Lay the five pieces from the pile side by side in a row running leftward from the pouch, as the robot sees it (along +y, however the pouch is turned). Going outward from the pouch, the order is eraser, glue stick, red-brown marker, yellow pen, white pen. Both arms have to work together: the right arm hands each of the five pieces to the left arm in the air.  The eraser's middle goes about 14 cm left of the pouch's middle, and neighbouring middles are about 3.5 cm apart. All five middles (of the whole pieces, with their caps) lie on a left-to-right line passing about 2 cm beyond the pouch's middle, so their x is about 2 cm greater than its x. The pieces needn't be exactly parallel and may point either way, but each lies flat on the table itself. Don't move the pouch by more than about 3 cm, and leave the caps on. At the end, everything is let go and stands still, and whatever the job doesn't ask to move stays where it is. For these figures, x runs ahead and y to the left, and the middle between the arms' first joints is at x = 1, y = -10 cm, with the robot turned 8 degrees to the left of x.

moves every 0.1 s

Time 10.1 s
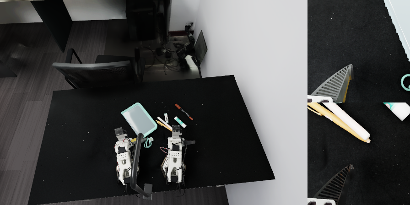C560 R527738328506584554600495497114 L460735327491585552596494527113

R499498504498497499484 L500493505505501501486
R497495508497493498484 L501485510510503502486
R494494512493489497472 L503475522518500499476
R491492516492486496481 L504468531524496495484
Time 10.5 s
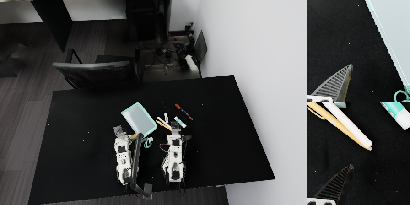C560 R526736331505587549600492505089 L459727334489573568596489527092

R488490520490482496472 L505472533522492487476
R486488523489480495481 L505477534520490482484
R484490526489480495472 L507483533518490479476
R483492526489480495481 L508486531517491477484
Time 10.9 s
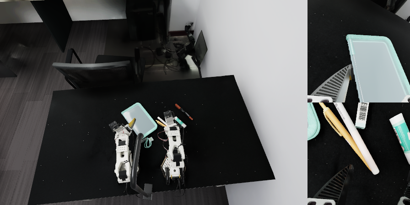C560 R522732341500593537594488532056 L460719347493551586583455533065

R482496525487479495472 L508491527516493476476
R481498527488479495481 L509494525516494475484
R481503528488480496478 L511497520514496473482
R481506528488481496488 L511498516514497473489
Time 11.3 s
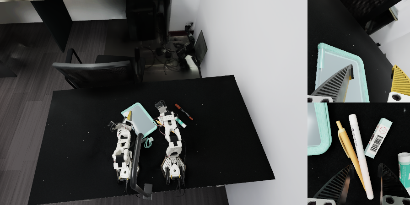C560 R516732352498598519581490558027 L462717356498529596556421525041

R482507524489483497493 L511500511514499474493
R483506521491485498500 L511501508513500474500
R487504515494488499500 L509502504509501479500
R489503511496490499500 L508502501507502484500
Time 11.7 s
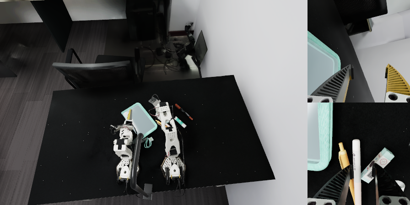C560 R511735360499600507570496571023 L464717359503511599527404509037

R492501505497494499500 L506501500504502491500
R495500502 L505502501500502497500
R496498499 L504500501
R496499499 L503500501
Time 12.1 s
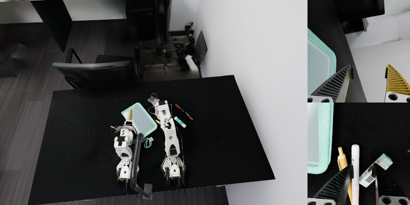C560 R511735361499600505568497573023 L465718359504508600523403507037

R496499499 L503500501
R496499498 L504500501
R498499499 L503500500
hold
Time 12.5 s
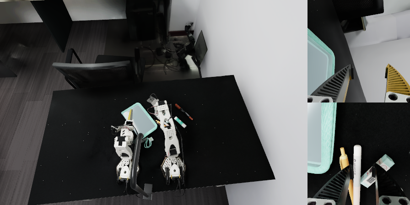C560 R510735361499600505567497574023 L466717359505508600522403506037

hold
hold
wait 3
R500503499500501500500
R500506498
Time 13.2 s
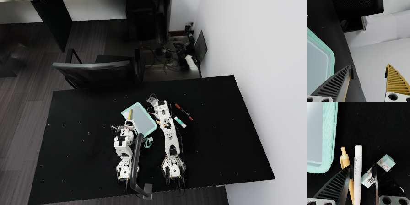C560 R510736360500600504567498574023 L466717359506508600522403506037

R500506498500502500500
R500505499
R500504500501502500500
R500504499501503500500
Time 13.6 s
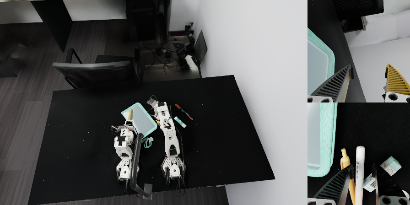C560 R510739360500600503568498574023 L466717359506508600522403506037

R500505500
R500506500
R500505501
R500505500
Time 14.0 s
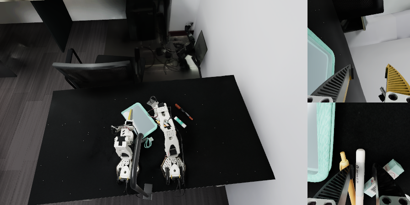C560 R510741360500600504568497573023 L466717359506508600522403506037

R500506500
R500505499
R500505500
R501506500
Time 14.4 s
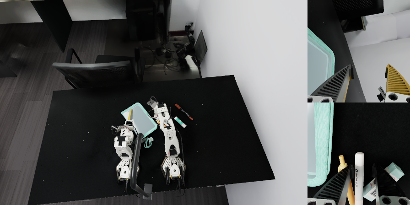C560 R510742360499600506568496573023 L466717359506508600522403506037

R501508499
R501509499
R501509499
R501509499
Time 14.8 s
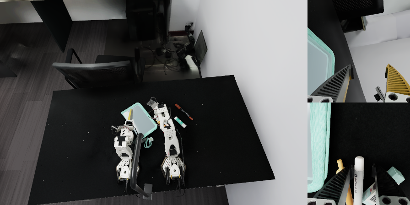C560 R509743361499600508568495573023 L466717359506508600522403506037

R501511497
R500500500500500500500
R500500500500500500500
R500503500
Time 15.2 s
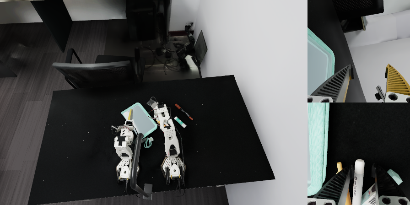C560 R509743362498599510568494573022 L466717359506508600522403506037

R500503499
R501503498499501500490
R501503499499501500490
R501503498498501500481
R501503498498501500486
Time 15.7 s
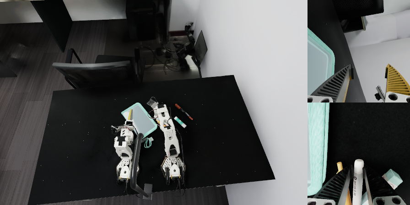C560 R509743362498599510568494573010 L466717359506508600522403506037

R501502499499500500491
R501502499500500500491
R500502499499500500491
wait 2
R501490500
R500480499
R501468501502506501491 L515500497501506501500
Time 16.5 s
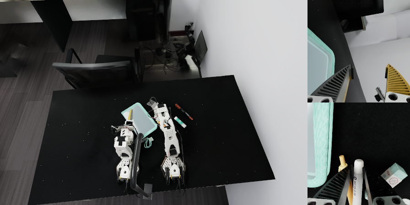C560 R510741359500600503569498572010 L467717359508507599522403505037

R501458504506512502491 L530501494501513501500
R502457503509521504491 L546501486500521501500
R504462500510529505491 L555501479500526501500
R506468498510530505491 L556501471500528501500
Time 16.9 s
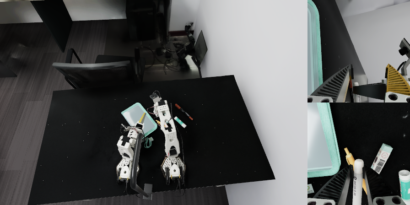C560 R509728360498599513588496547010 L487718353539508592524403499037

R506471498509530506491 L553500467501528501500
R506477498507524505491 L539500470501522501500
R506481499507518504491 L528500474501517501500
R504487501505510503491 L514499486501509501500
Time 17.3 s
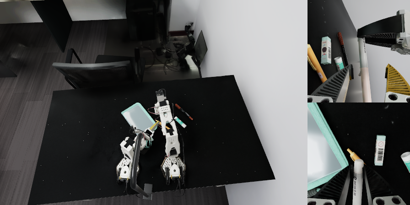C560 R510722358497598519598499519010 L502718343564508577523403491037

R503492502504504501491 L503499496
R503494501503502501491
R503494501503501501491
R503493502503501501491
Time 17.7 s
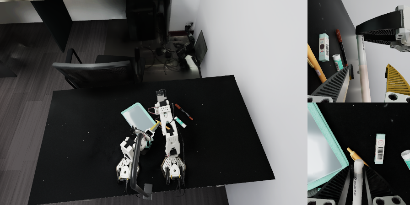C560 R510721358497598519598500518010 L502718343565508576523403491037

R503493502503502501491
R502495501
R501496501
hold
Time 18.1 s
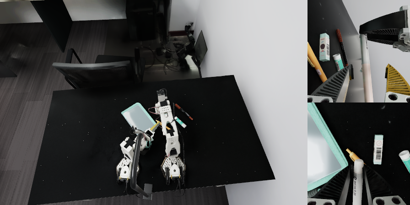C560 R510720358497598521599500517010 L502718342565508576523403491037

hold
hold
hold
L508501502500502500500
L516503504500504500500
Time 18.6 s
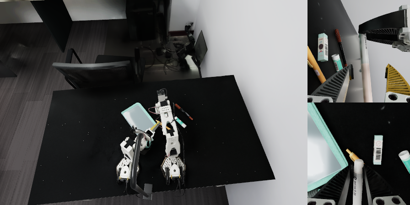C560 R510720358497598521599500517010 L504718343566507575522403490037

L519499504500505499493
L516497503499504500493
L510495501500503500478
L505494500501501500481
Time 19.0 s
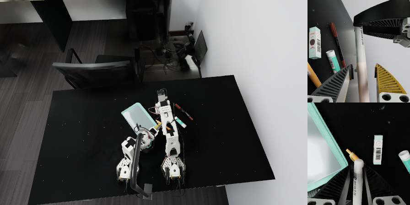C560 R510720358497598521599500517010 L508717344569508572522403490020

L502497500500501500476
L502498500500501500485
L502500500500501500490
L502500499500501500490
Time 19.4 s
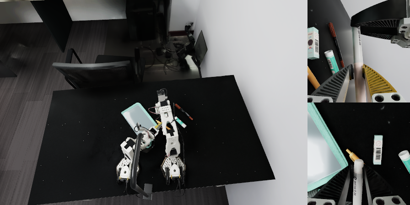C560 R510720358497598521599500516010 L508717344569508572522403489010

L502500499500501500490
hold
R500501500500499500514
R499500500500499500511
R498497500500499500514
R497495500500498500507
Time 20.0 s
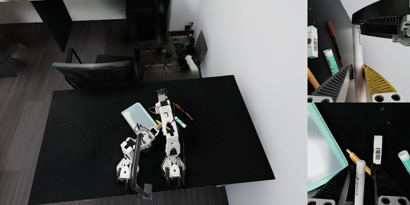C560 R510719359496597522599500516023 L509716344570507571522403489010

R497493500501499500500 L493506501500498502490
R498494500502499500500 L487512502501496504490
R498495500502499500500 L472513511501488513490
R498494500502499500500 L458512520501481520490
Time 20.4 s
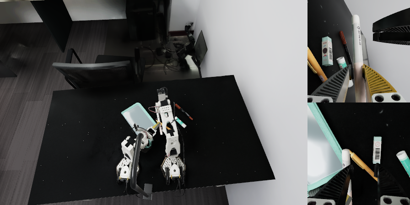C560 R510716359496597524599500516025 L502720346561513578533406490010

R498493499502497500500 L449508522500479523490
R498493499502496500500 L445509520497478525490
R500504495500489497500 L443507516495479526490
R503515491497482494500 L443507513493480526490
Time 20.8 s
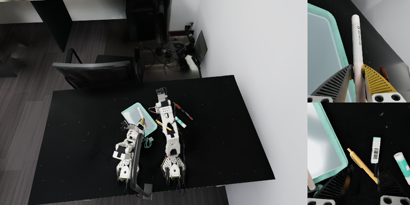C560 R511716357496597525596497526025 L480722353526535590566425510010

R505524488493479493500 L445506513492484527490
R506525487493477493500 L447506515491487529490
R507525487493477494500 L448502520491492529490
R506525487492477495500 L449503522488495529490
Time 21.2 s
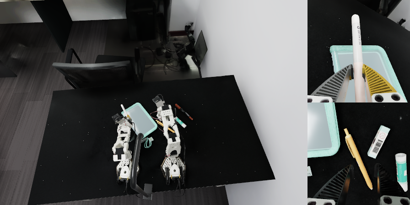C560 R514725352498599515582493557025 L460723360494551586588462529010

R506525487492477495500 L448504522485499529490
R506526486492477496500 L446503522485502528490
R505522488493480497500 L442504518483503526490
R504519490494483498500 L438504514481505525490
